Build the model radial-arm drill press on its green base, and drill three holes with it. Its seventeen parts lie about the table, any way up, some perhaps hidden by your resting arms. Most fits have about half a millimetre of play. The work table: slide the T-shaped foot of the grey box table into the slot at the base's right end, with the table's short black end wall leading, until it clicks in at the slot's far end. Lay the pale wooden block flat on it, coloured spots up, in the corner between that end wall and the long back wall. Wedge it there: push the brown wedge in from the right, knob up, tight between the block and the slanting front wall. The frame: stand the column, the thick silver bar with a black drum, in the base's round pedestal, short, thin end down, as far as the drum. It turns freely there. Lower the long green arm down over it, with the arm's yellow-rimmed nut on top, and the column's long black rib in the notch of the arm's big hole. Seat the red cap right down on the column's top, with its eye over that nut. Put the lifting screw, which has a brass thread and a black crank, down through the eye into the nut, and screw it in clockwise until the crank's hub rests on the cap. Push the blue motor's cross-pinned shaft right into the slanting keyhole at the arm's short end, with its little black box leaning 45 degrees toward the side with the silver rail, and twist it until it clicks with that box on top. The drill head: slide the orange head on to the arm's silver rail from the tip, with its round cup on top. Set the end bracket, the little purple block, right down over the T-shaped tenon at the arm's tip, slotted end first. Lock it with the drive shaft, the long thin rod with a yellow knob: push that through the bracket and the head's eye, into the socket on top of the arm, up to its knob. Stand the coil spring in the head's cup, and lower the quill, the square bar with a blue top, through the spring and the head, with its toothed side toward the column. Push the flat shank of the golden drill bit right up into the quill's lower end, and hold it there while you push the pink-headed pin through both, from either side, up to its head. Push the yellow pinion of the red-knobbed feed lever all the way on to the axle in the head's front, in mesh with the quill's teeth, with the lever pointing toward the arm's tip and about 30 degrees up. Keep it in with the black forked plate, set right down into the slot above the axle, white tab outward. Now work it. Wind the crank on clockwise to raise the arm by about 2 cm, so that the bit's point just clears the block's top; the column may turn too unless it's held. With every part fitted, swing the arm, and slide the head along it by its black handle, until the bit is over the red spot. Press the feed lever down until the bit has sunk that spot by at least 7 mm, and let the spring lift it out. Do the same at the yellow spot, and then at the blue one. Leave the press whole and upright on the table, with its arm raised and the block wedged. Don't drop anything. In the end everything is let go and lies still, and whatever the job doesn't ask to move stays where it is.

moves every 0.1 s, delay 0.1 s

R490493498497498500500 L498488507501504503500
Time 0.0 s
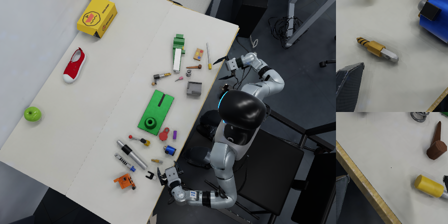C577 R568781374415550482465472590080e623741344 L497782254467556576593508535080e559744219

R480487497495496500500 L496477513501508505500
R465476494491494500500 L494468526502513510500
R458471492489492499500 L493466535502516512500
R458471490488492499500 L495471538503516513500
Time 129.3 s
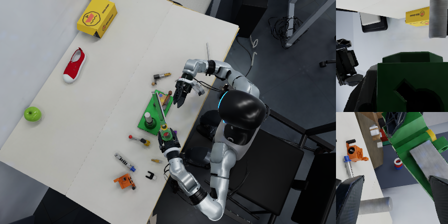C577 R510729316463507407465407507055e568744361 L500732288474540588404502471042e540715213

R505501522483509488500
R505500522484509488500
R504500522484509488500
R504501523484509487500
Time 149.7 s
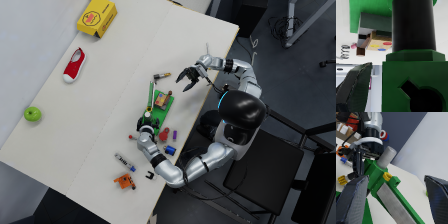C577 R515735335434492425439448560037e590744363 L480762304505567574400501506066e507714240

R494509484507501487500 L500461497507493494500
R494511485507501487500 L500460505508492492500
R494514484507501486500 L499459508509490490500
R493517483508502484500 L496458510509487490500
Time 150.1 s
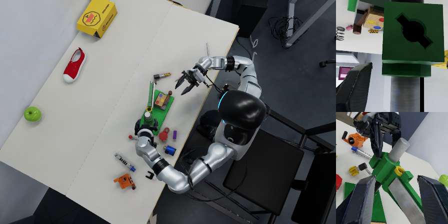C577 R513737330434506425433452556036e589740366 L480750304503562578400507498066e509711237

R495515486506502486500 L496467508508489491500
R495518486507502485500 L494467508507487491500
R494520484507502483500 L492464509508485490500e501488503
R495516488506502487500 L493470507507488493500
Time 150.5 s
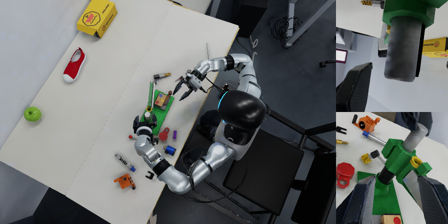C577 R511741324435523428426458553036e585737367 L478737308495555583403517483066e510708237

R496521487506502485500 L492475504506487491500
R495523485507503484500 L488475502505484490500
R493527481510502481500 L484465502507481489500
R494532481510503479500 L485463502507480489500
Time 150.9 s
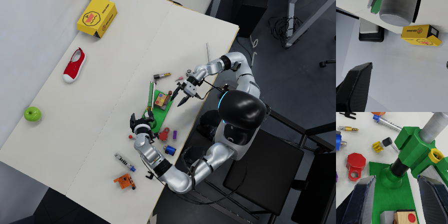C577 R509746318440540431420466550036e576735367 L474727309484551585410528466066e510704238

R494535482511503478500 L483468497506480489500
R494536483511504478500 L483471493505480490500
R493537485512504478500 L482476489503479490500
R494538486512505478500 L482477488503479491500
